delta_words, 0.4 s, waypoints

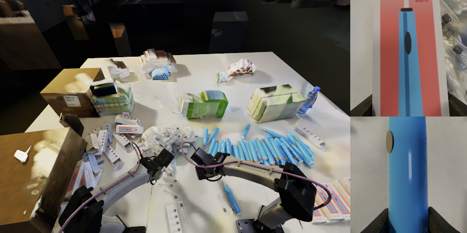R 131 787 348, -8 95 30, 97 1 23, 28. L -144 750 363, -28 81 52, 88 0 47, 49. Camera 882, -2 71 70, 100 2 0

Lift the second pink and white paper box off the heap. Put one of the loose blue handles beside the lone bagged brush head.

R left 17 down 10 near 105 cw 1 tipright 1 close 4 L right 34 down 12 near 43 tipnear 2 cw 30 close 5
